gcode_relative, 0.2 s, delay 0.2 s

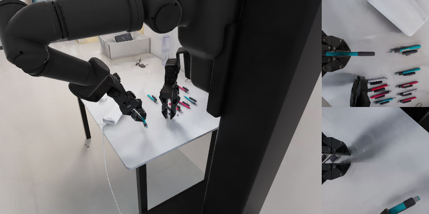R 210 42 18, 0 1 -100, 66 75 1, 19. L 204 179 58, 18 -52 -83, -18 -85 50, 11. Camera -522 504 617, 73 -42 -54, -49 -87 1

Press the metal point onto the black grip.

T1 G91 G1 X0.3 Y0.9 Z0.7 A0.0 B0.0 C0.0 S17.8
T2 G91 G1 X0.0 Y0.0 Z0.0 A0.0 B0.0 C0.0 S0.0
